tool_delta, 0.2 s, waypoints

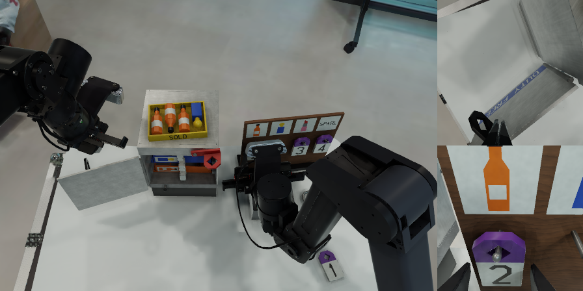R 90 676 446, -12 26 96, 99 0 13, 46. L -222 561 388, 8 97 22, 93 0 -36, 0. Camera 780, 1 82 58, 100 -1 0

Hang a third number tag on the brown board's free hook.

R501501507501500500501 L500500500
